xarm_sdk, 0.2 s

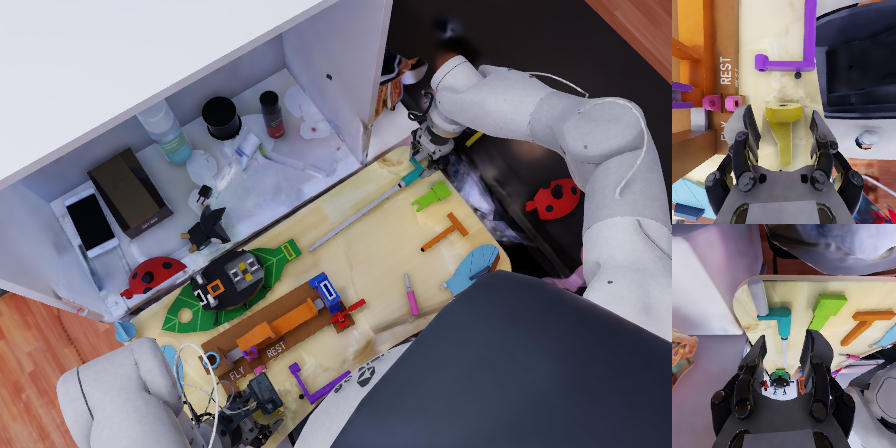R 424 -387 41, -4 23 -97, -100 -3 3, 47. L 192 154 16, 0 -64 -77, -100 -1 0, 71. Camera 131 39 1150, 25 -17 -95, -57 -82 0
right.set_servo_cartesian([424.5, -387.1, 40.5, 178.1, 13.3, -88.5])
right.set_gripper_position(318)
left.set_servo_cartesian([192.1, 154.3, 16.0, -180.0, -39.9, -89.6])
left.set_gripper_position(479)

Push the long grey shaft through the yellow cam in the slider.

right.set_servo_cartesian([424.2, -387.4, 40.6, 178.1, 13.3, -88.5])
right.set_gripper_position(322)
left.set_servo_cartesian([192.0, 153.5, 14.9, -180.0, -40.3, -89.6])
left.set_gripper_position(213)
